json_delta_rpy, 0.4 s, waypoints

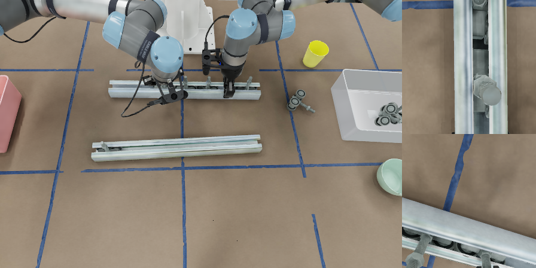R 306 -72 72, -41 -12 -91, 30 -95 -1, 16. L 310 156 25, -1 0 -100, -100 4 1, 54. Camera 853 -6 814, -42 7 -91, 5 100 5

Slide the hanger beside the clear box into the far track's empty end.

{"right": {"position": {"x": 38.7, "y": -5.8, "z": 58.0}, "rotation": {"roll": 2.5, "pitch": -1.3, "yaw": 4.9}, "grip": 0.83}, "left": {"position": {"x": 1.4, "y": 5.1, "z": 73.8}, "rotation": {"roll": 0.1, "pitch": 0.0, "yaw": -0.3}, "grip": 0.92}}
